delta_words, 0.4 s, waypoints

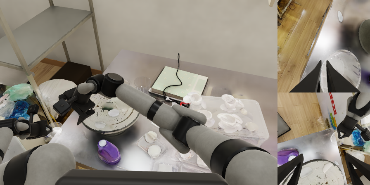R -268 630 529, -52 85 -13, -74 -36 57, 80. L -435 824 607, 29 78 56, 94 -34 0, 9. Camera 906, -2 70 71, 100 3 0

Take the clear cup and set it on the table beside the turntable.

R down 1 near 1 tipaway 0 close 1 L right 2 down 19 near 4 tipnear 1 ccw 2 tipright 1 close 9
